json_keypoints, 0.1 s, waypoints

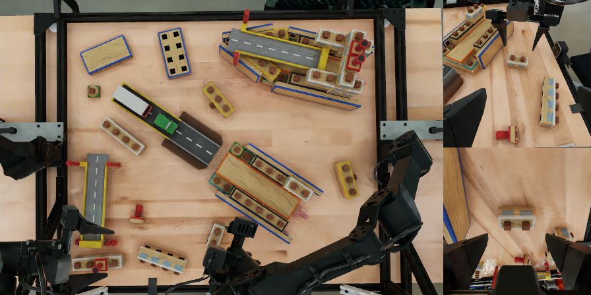R -227 0 77, 13 36 -92, -94 35 0, 79. L -199 234 227, -14 -81 -57, -99 15 3, 79. Camera -3 -2 851, 2 0 -100, -1 -100 0
{"right": {"points": [-243.4, -43.7, 187.6, -180.9, -17.4, 76.9, -273.9, 17.2, 77.0]}, "left": {"points": [-182.4, 330.9, 295.5, -247.4, 241.4, 227.8, -149.8, 226.8, 225.4]}}

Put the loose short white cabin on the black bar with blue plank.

{"right": {"points": [-237.8, -29.8, 152.6, -175.0, -3.1, 42.1, -268.2, 31.5, 42.3]}, "left": {"points": [-181.2, 330.2, 295.2, -247.5, 241.2, 227.5, -148.9, 225.7, 225.1]}}
